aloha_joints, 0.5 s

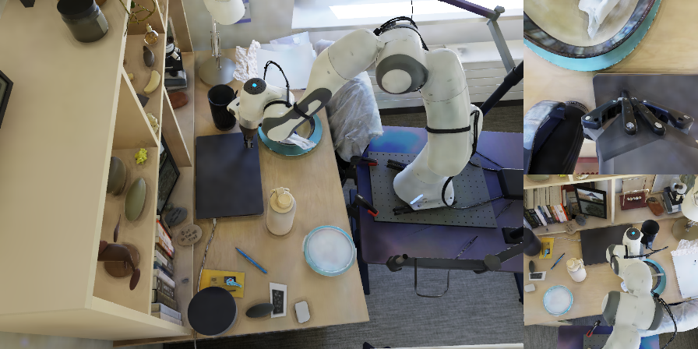R joints -28 35 17 -109 -16 148 -10, 643 -127 44, 10 1 -100, -12 99 0, 0. Camera 550 603 1231, 2 -45 -89, -100 -6 1
[-0.493, 0.615, 0.297, -1.899, -0.277, 2.578, -0.179, 0.00]

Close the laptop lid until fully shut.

[-0.481, 0.645, 0.288, -1.877, -0.285, 2.554, -0.180, 0.00]
